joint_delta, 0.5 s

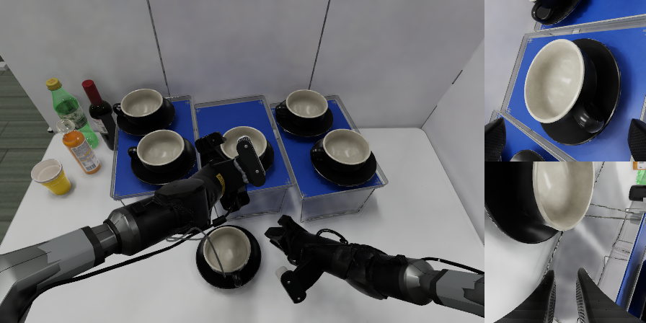R joints 37 92 -29 -25 -24 -77, 276 -56 116, 52 62 -59, 37 46 81, 15. L joints -47 94 -67 60 29 -18, 379 34 235, 77 -24 -59, -63 -39 -67, 95. Camera 1 8 732, 61 0 -79, 0 -100 0

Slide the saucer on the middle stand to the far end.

R571590573624366386499 L433553424436644271501
